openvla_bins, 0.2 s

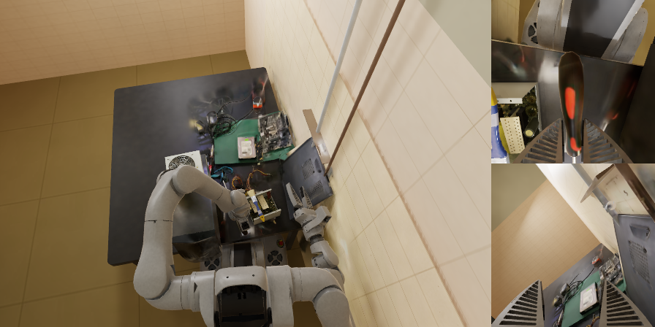R 221 109 1340, -25 -78 58, 76 22 61, 78. L -33 269 1515, -3 35 94, -94 31 -15, 24. Camera 1537, -2 -51 -86

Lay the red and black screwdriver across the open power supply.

128 128 128 128 128 128 165 129 121 122 129 130 128 30
